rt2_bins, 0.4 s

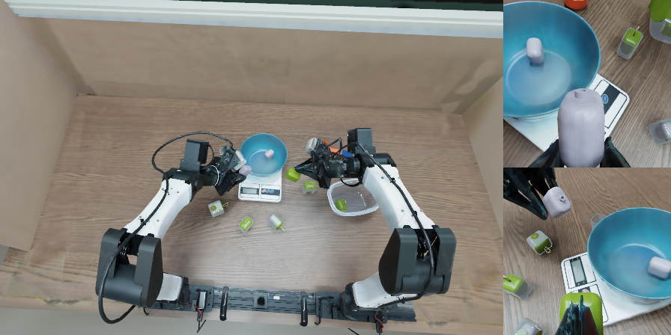R 354 -86 209, 15 86 -48, 96 -25 -14, 3. L 347 89 161, 35 -70 -62, -84 -53 12, 21. Camera -18 32 928, 46 3 -89, 5 -100 0

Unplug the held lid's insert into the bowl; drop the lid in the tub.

0 128 82 119 102 137 78 255 145 114 133 153 150 150 255
